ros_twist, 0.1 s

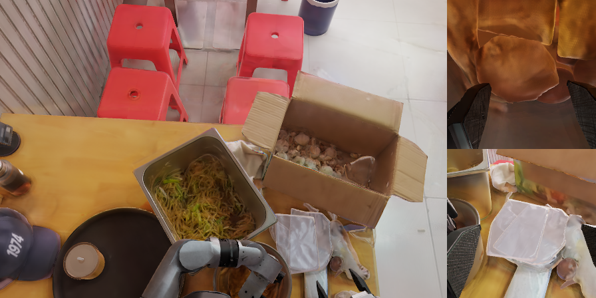R 167 -279 169, 89 37 -26, 37 -93 -5, 82. L 187 -120 52, 7 -7 -100, 52 85 -2, 62. Camera 56 -10 1092, 42 1 -91, 6 -100 1

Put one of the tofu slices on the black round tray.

right_twist: {linear: {x: 0.000, y: 0.000, z: 0.000}, angular: {x: 0.00, y: 0.00, z: 0.00}}
right_gripper: {position: 0.082}
left_twist: {linear: {x: 0.000, y: 0.007, z: -0.005}, angular: {x: 0.00, y: 0.00, z: 0.00}}
left_gripper: {position: 0.062}
